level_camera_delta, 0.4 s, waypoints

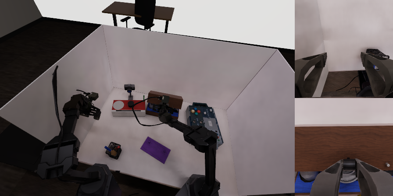R 156 813 599, 20 50 84, 97 0 -24, 18. L -329 731 422, 2 100 8, 96 0 -28, 69. Camera 987, 2 78 63, 100 -3 0

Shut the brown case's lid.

R496545467500501499482 L500500500500500500500
